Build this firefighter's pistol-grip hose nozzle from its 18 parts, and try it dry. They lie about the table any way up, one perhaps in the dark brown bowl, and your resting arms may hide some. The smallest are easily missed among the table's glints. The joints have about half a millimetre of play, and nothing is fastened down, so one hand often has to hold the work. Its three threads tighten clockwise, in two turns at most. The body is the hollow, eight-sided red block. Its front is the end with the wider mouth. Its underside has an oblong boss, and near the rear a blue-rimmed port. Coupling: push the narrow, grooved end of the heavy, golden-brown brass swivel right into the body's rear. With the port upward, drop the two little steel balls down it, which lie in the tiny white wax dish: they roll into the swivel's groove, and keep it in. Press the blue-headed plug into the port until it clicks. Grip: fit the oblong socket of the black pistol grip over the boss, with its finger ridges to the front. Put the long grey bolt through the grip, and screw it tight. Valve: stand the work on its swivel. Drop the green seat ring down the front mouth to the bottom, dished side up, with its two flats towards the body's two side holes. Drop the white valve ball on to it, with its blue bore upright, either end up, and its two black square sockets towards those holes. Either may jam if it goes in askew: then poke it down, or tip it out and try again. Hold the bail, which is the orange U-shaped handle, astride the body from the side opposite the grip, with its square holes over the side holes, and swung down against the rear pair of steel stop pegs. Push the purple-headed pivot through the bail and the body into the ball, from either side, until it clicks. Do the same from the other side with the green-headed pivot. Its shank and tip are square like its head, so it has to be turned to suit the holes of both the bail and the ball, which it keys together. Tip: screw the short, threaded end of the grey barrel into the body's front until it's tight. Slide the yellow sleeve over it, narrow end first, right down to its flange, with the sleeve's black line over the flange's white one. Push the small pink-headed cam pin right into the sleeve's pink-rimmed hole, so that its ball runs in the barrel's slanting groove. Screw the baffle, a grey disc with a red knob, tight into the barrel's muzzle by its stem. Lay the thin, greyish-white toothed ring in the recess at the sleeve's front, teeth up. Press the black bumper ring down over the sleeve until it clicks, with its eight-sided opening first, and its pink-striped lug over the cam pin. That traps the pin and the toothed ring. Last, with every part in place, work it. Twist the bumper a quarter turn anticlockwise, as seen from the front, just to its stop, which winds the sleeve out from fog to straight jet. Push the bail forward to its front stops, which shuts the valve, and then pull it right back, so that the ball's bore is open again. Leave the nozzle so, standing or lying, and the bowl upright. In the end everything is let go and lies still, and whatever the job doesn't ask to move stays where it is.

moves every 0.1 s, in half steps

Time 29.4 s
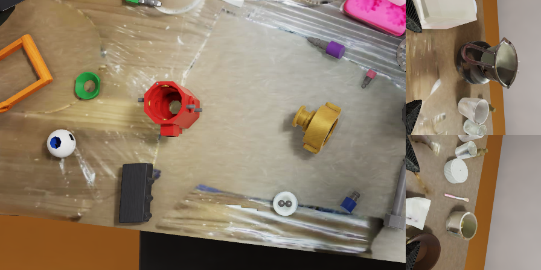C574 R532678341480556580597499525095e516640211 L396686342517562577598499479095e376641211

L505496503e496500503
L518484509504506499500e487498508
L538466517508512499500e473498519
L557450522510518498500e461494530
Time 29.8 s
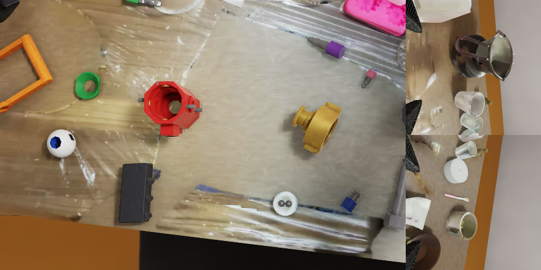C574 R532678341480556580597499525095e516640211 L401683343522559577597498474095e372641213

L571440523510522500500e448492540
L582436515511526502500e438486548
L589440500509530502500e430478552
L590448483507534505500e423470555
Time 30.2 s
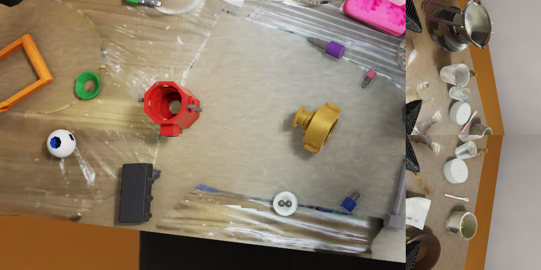C574 R532678341480556580597499525095e516640211 L418672344536555575590500457095e360637222

L583462464503534508500e419460558
L571478446498534509500e417450558
L552498427492532512500e417440556
L523514416487528517500e418430552
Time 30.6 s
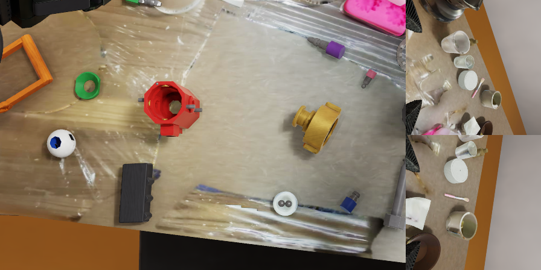C574 R532678341480556580597499525095e516640211 L431669331549561563578501438095e343627232

L499530405482526522500e421422547
L469540400480520524500e426416538
L442544397476514527500e432412527
L421544395473510527500e439410520
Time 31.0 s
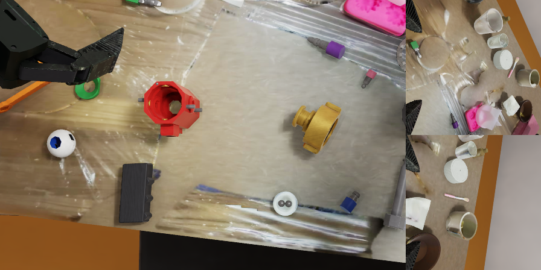C574 R532678341480556580597499525095e516640211 L427677312546576547570501429095e330613239

L406538399475504527500e445410510
L397532405475500527500e452412503
L398524409474496525500e461418497
L402514421478494524500e468426494
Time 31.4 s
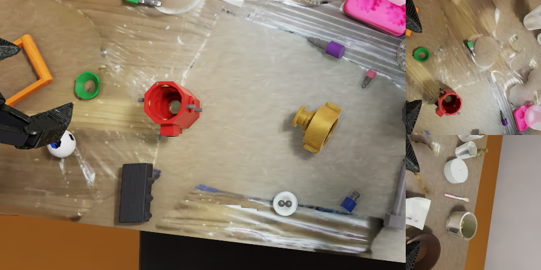C574 R532678341480556580597499525095e516640211 L405684290529591528570500429095e320594240

L414508431481492520500e476438490
L429504444484492515500e482450489
L448500459488494512500e488462490
L469498475493496507500e493478495
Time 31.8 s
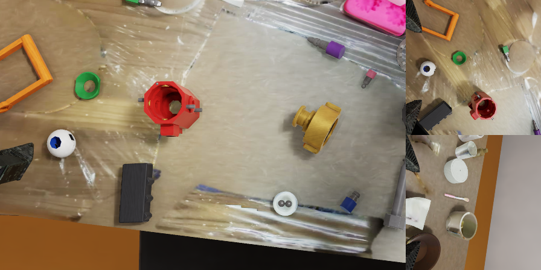C574 R532678341480556580597499525095e516640211 L392685279518596519574499432095e317585238

L486498492e497490496
L496500499
hold
hold
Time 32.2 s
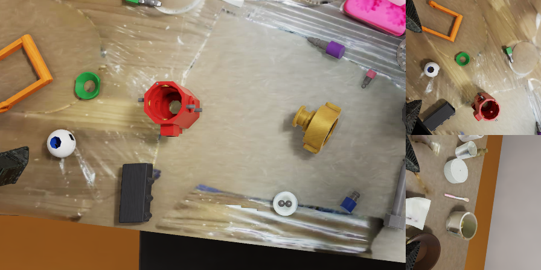C574 R532678341480556580597499525095e517640211 L391685278518597519574500433095e316584237

hold
R496496503e502500502
R488484514504496499500e511498504
R475464529508492499500e524496510
R463448539512490498500e535492514
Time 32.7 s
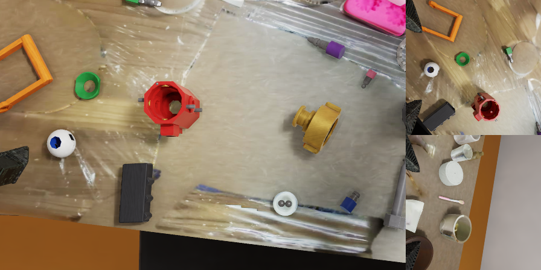C574 R528674344478554581596498528095e520639212 L391685278518597519574500433095e316584237

R447436544514486497500e546488518
R433430543513482495500e555484522
R420426539513480495500e564480525
R406430530511478496500e568472528
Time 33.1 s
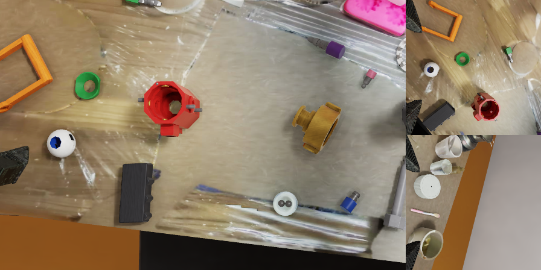C574 R514660352469547583592494538095e530636216 L391685278518597519574500433095e316584237

R399444515507476495500e575466529
R396458497503474493500e577458531
R398476476497474492500e579450530
R405496457492476491500e580444528
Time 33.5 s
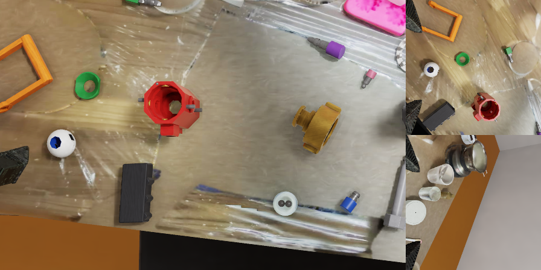C574 R493653350457547577585492553095e545628221 L391685278518597519574500433095e316584237

R419516438488478490500e578436526
R436538418481480487500e575430523
R459554402477482484500e571424521
R484564389472486481500e566420518
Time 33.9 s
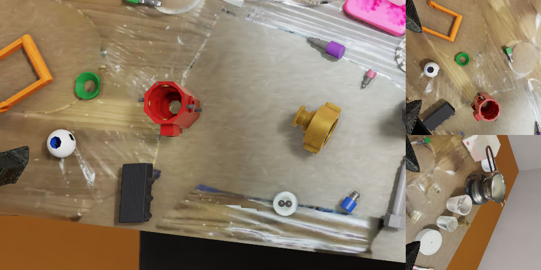C574 R481662333452561563577495563095e559614225 L391685278518597519574500433095e316584237

R508572379467490478500e559418513
R529572373467494476500e553418511
R549568371467498476500e547416503
R565562370467500474500e540418499
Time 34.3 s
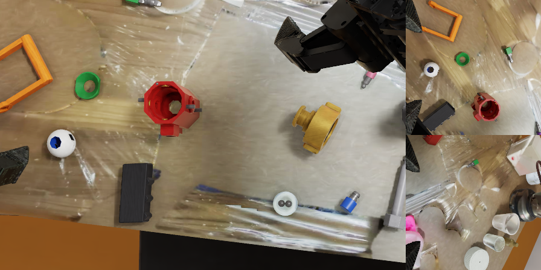C574 R487676307461581545575499566095e569598227 L391685278518597519574500433095e316584237

R576552374469502473500e534422496
R576538384471504475500e528428495
R576528392473506476500e521436492
R568518408478506480500e517444491
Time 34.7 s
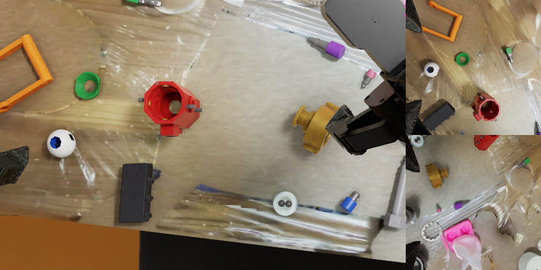C574 R501683284477593528578500563095e574586226 L391685278518597519574500433095e316584237

R557512424483504485500e513454492
R542506443486504488500e509466492
R526504465491502494500e504480497
R510500486e502492500
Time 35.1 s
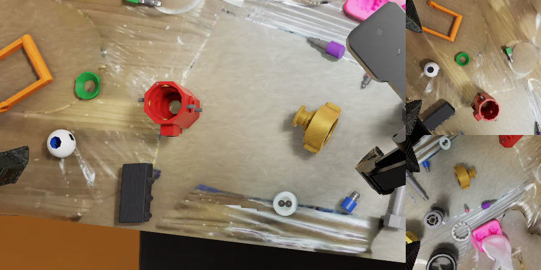C574 R508685274484597520579500561095e575580225 L391685278518597519574500433095e316584237

hold
hold
hold
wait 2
L530498496509490496492
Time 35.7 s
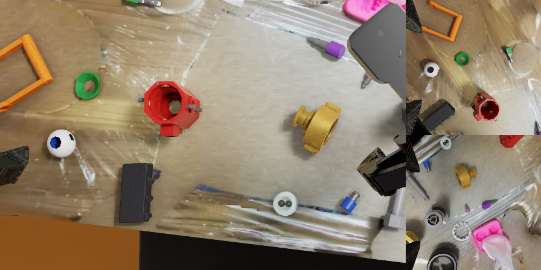C574 R508685274484597520579500562095e576579225 L392684279517596521575501434095e317585237

L560496493519480492492
L557502477511486492493
L551514476513486492493
L551520489523478492500
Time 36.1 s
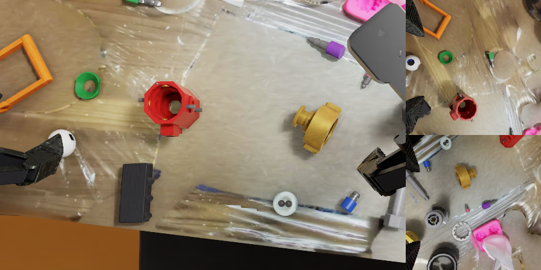C574 R508685274484597520579500562095e576579224 L402685281517591539584507446086e318591235

L559530469520474488495
L555534467518474488500
L549536470518474488495
L548538473520474488500
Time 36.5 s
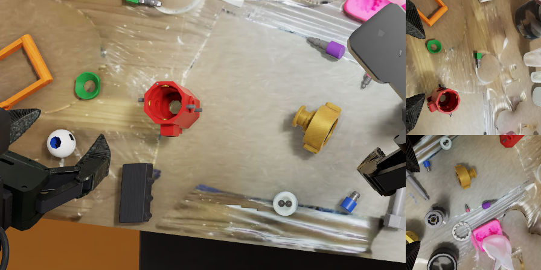C574 R508685274484597520579500562095e576579224 L412689279515580558593509464081e324606228

L548542473520474488495
L550546472519476490500
L553552478521476490500
L552554484519476490500
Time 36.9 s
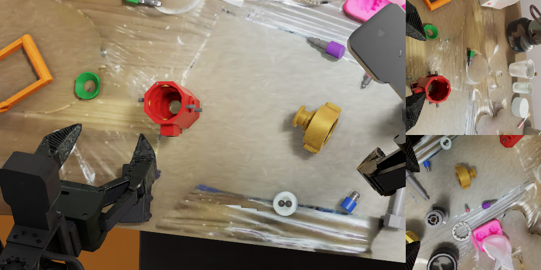C574 R508685274484597520579500562095e576579224 L422696278509567574598506483077e335621219

L536544483509484494500
L527536493506490497500
L523532504508492499500
L523530502506494499500
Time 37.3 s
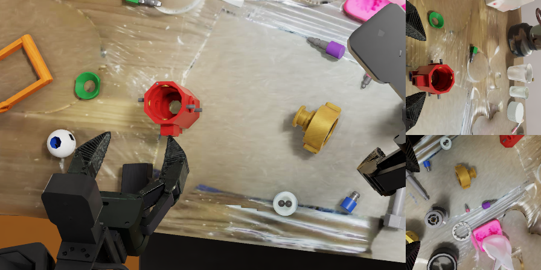C574 R508685274484597520579500562095e576579224 L427702277505562578600504491077e345629214

L518526501504496499500e532518478
L514520501504496499500e527514479
L510518500
L510516500502498498500
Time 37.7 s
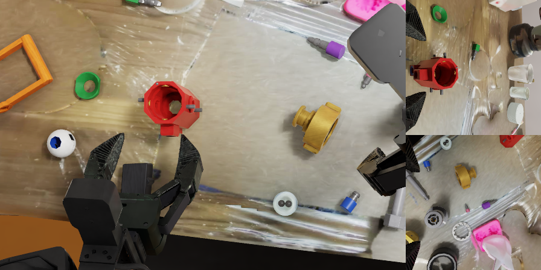C574 R508685274484597520579500562095e576579224 L430706278503560580600503494077e351632211

L511514502
L509514502502498500500
L511512504504496499500
L506508501
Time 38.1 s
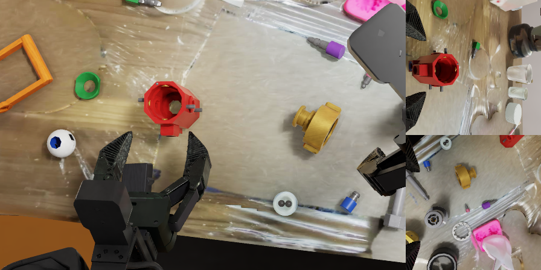C574 R508685274484597520579500562095e576579224 L432708279502558581600502496077e354634211

L502506498
hold
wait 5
L505506515
L509512527498500498500
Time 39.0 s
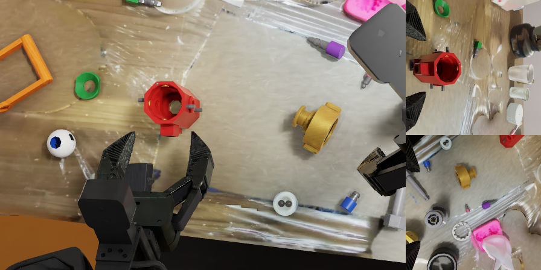C574 R508685274484597520579500562094e576579224 L432710279502559581600502496077e355635211

L507510527
L502508524
L501512518
L501510518
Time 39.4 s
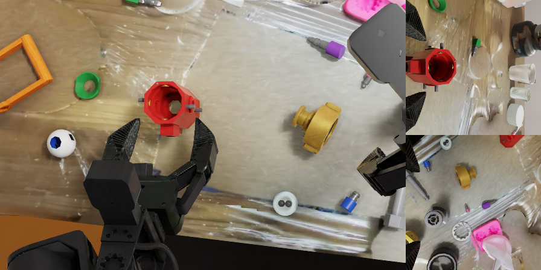C574 R508685274484597520579500562095e576579224 L433712283502559581600502496077e357636213

L502506512
L502506512
L501508514
L501508516
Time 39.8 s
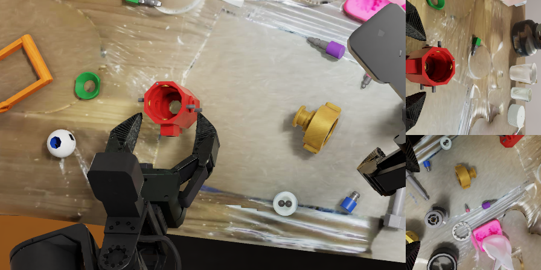C574 R508685274484597520579500562095e576579224 L433713285502559580600502496077e358636213

L501506514
L502504510502500498460
L499502506502500498460
L500500502500500500460
